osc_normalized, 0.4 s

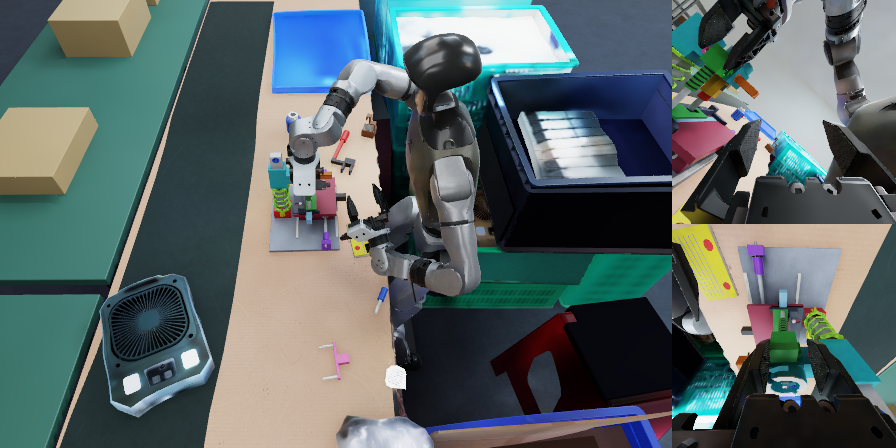R 295 -2 159, 3 -13 -99, 100 -1 3, 38. L 163 29 152, 28 -84 46, -75 10 65, 69. Camera 260 737 948, -3 -61 -79, -100 5 0

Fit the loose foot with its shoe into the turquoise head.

[-0.003, 0.022, 0.162, 0.000, 0.000, 0.000, 0.07, 0.000, 0.000, 0.000, 0.000, 0.000, 0.000, -0.70]
